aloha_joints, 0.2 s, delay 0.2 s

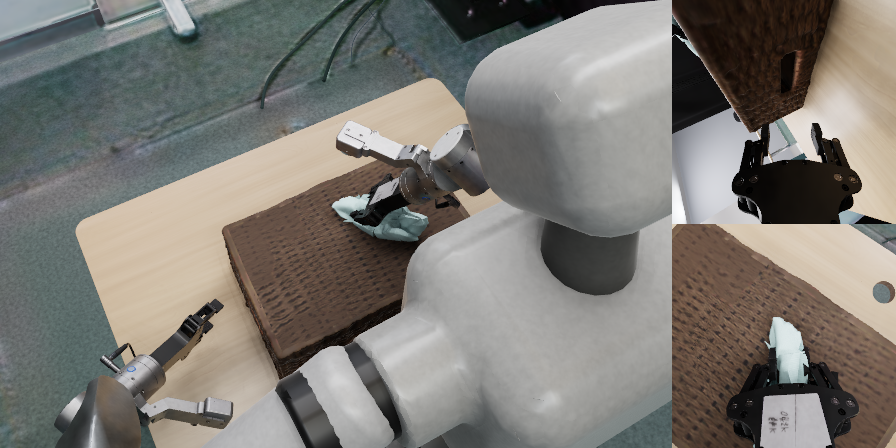R joints 26 33 -56 -114 73 55 -43, 392 -17 152, 48 35 -81, 60 -80 1, 27. L joints 2 60 35 -74 84 -31 40, 357 279 84, 49 -77 -42, 0 47 -88, 48. Camera -159 295 1100, 48 -23 -84, -45 -89 -2
[0.026, 1.052, 0.619, -1.287, 1.467, -0.539, 0.700, 0.69, 0.446, 0.584, -0.982, -1.984, 1.275, 0.963, -0.758, 0.38]

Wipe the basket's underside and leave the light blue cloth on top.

[0.026, 1.052, 0.619, -1.287, 1.467, -0.539, 0.700, 0.70, 0.516, 0.411, -1.085, -1.878, 1.356, 0.943, -0.906, 0.00]
